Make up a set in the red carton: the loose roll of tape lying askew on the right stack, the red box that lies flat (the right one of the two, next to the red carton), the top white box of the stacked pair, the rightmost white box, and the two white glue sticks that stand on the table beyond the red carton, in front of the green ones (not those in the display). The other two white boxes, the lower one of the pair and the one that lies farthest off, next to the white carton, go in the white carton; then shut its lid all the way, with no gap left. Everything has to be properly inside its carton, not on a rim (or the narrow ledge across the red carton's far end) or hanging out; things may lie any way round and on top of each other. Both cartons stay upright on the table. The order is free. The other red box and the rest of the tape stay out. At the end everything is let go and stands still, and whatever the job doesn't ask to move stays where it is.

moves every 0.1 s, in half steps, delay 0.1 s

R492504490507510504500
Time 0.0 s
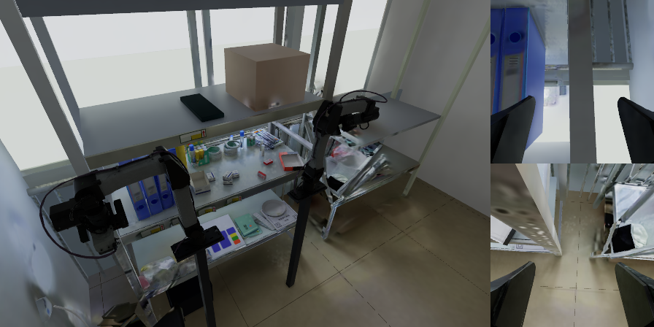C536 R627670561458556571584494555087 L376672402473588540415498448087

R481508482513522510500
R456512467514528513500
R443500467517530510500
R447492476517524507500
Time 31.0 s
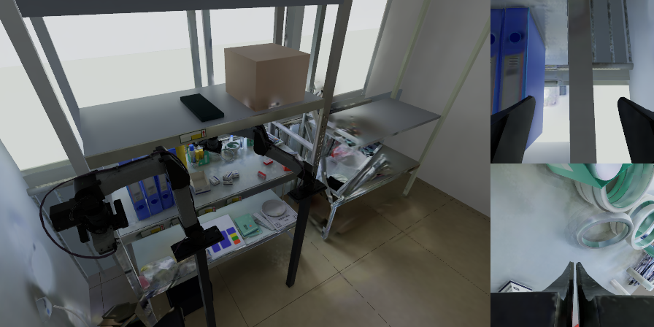C536 R462706555489585551522452585005 L376672402473588540415498448087

R507510520487550530500
R506512522485554533513
R502516517482554534509
R500520512481554533514
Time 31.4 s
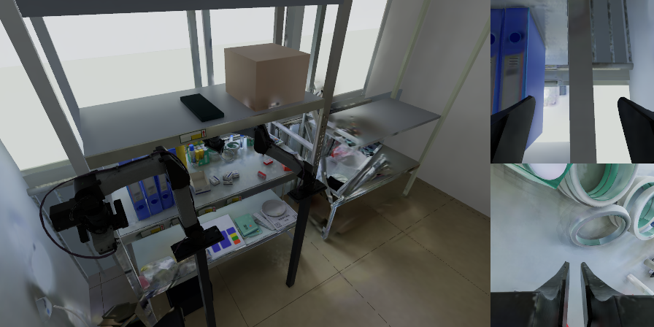C536 R465707561492585552545457578014 L376672402473588540415498448087

R496520507480552535509
R493522508481550533512
R493526508480546530507
R493524500483534525500
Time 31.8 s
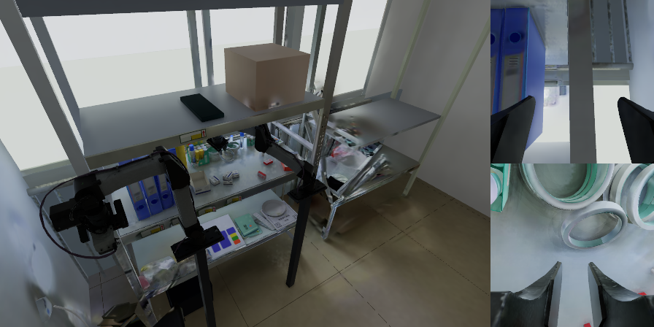C536 R467708565493586550568467566030 L376672402473588540415498447087

R491524499483530520500
R489522496483526520500
R484510500487526522500
R489518498485522517500
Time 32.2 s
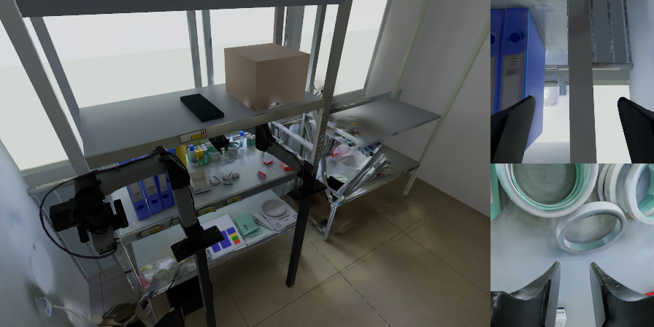C536 R468709567494588548578475557032 L376672402473588540415498447087

R490520501487524518500
R490522501484524519500
R490524497486520515500
R488520493487514514500
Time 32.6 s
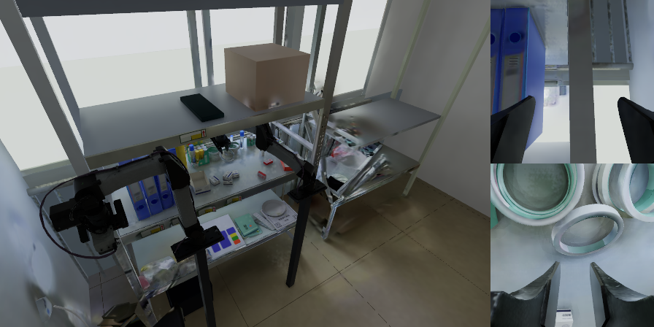C536 R468710569494588546585480549032 L376672402473588540415498447087

R485518489489510510500
R482514487491506511500
R481512489491504511500
R482512487492504509500
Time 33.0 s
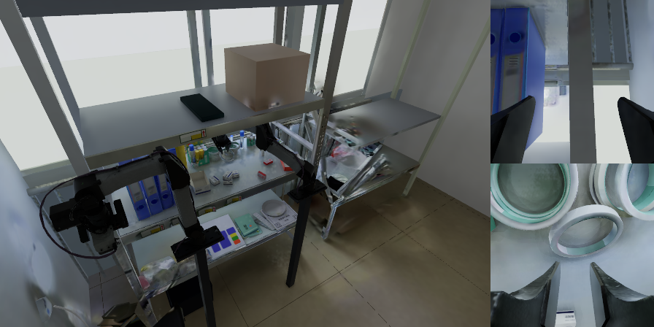C536 R469711570494589545587482546032 L376672402473588540415498447087

R485510489493502508500
R490508494495502504500
R493508496
R495506497
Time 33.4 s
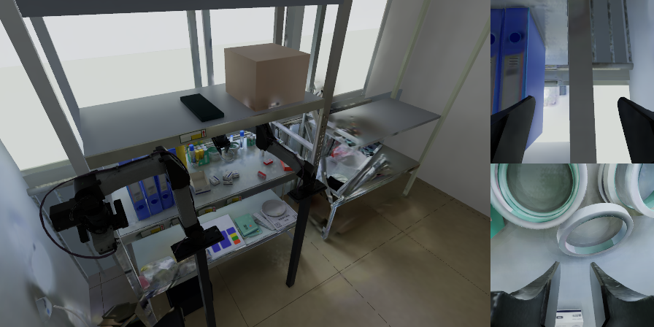C536 R467711568492590543588487545032 L376672402473588540415498447087

R499510497
R501512498
R504512498
R506512497
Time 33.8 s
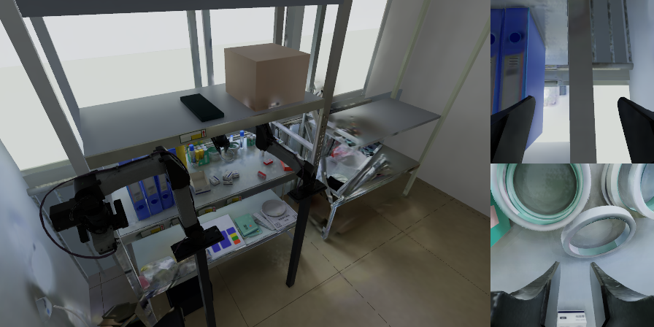C536 R466711569490590543589489544032 L376672402473588540415498447087

R506508497
R506502497
R506502497
R506500497
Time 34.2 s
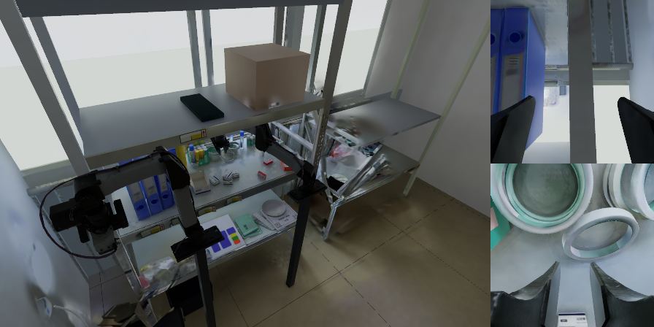C536 R466712569491590543589488544032 L376672402473588540415498447087

hold
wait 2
R494510506502500501500
R488520509504500505500
R487530511
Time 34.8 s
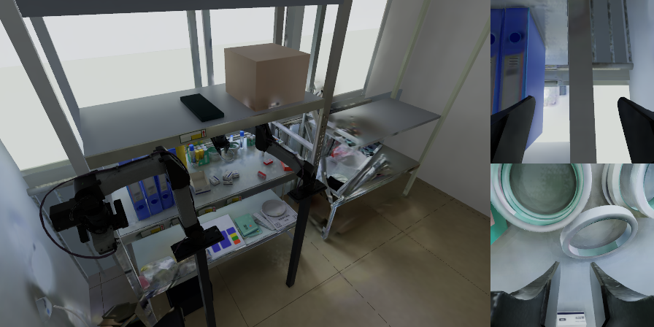C536 R466713568492590542589487545032 L376672402473588540415498447087

R487528511504498505500
R474486517508498514500
R467476520511498516500
R471480518510498515500
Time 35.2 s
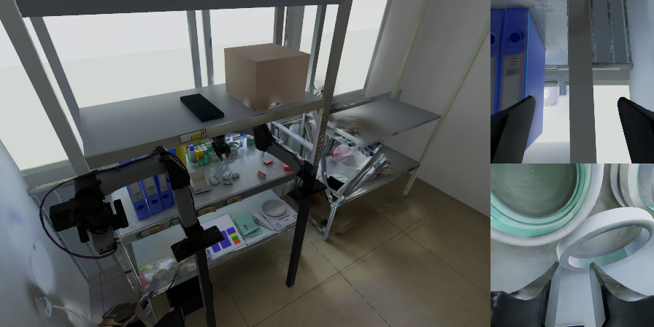C536 R468722568496592540588484545032 L376672402473588540415498447087

R476486516507498511500
R480486514507498509500
R480488514507498509500
R480494514507498509500
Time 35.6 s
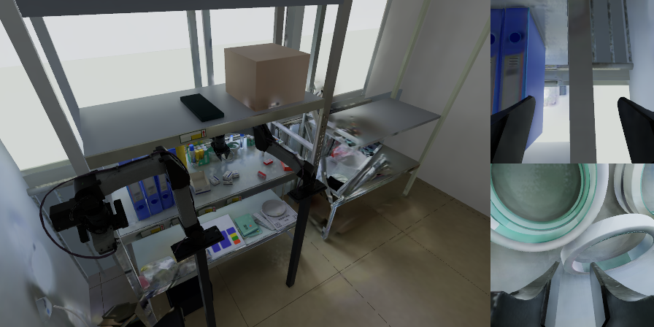C536 R467722568495591541588485545032 L376672402473588540415498447087

R479500516507498509500
R479504516508498507500
R483504513506498506500
R487504511507498504500
